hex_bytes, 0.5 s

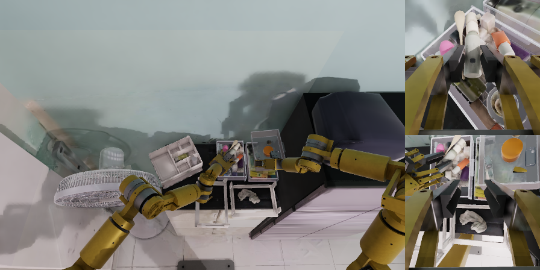R 279 1040 449, -16 90 41, 99 15 5, 34. L 160 1190 562, 35 71 62, 72 22 -66, 22. Camera 1273, 1 87 50, 100 -1 0

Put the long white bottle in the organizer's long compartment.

8008008008008008009FA8C477D6038018037FAD8E
